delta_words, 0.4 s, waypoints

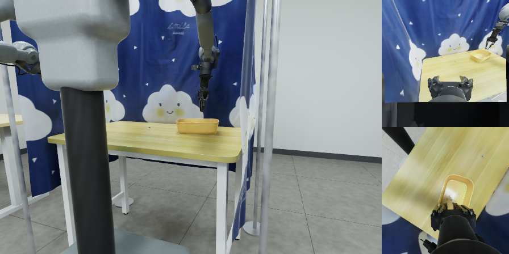R 59 135 1235, -10 99 0, -24 -3 97, 24. L -555 40 1145, 49 59 64, 80 0 -60, 89. Camera 265, 0 18 98, 100 1 0

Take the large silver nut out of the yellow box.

R down 26 away 15 tipnear 2 ccw 5 tipleft 1 close 1
